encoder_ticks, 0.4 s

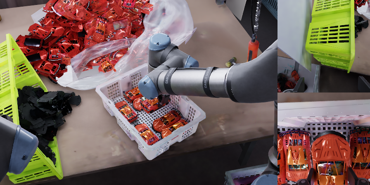R joints -69 -108 -107 -56 90 101, 563 -228 86, 0 1 -100, -99 -17 0, 57. L joints -44 -52 -111 -85 70 41, 373 363 425, 49 0 -87, 1 -100 0, 87. Camera -219 214 1095, 62 -29 -73, -42 -91 0
1267,822,835,1416,3076,3197,57,1547,1451,788,1080,2840,2518,87

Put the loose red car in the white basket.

1267,772,802,1496,3076,3197,30,1547,1451,788,1080,2840,2518,87
